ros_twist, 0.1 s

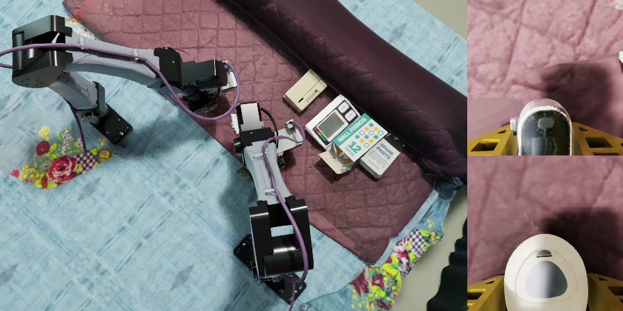R 230 -114 14, 28 -17 -94, -38 -92 6, 52. L 231 111 36, 27 -15 -95, -49 -87 0, 33. Camera 34 -156 1038, 12 11 -99, 67 -75 0

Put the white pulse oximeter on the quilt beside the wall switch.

right_twist: {linear: {x: 0.000, y: 0.000, z: 0.000}, angular: {x: 0.00, y: 0.00, z: 0.00}}
right_gripper: {position: 0.047}
left_twist: {linear: {x: -0.004, y: -0.001, z: -0.023}, angular: {x: 0.04, y: -0.01, z: -0.01}}
left_gripper: {position: 0.028}
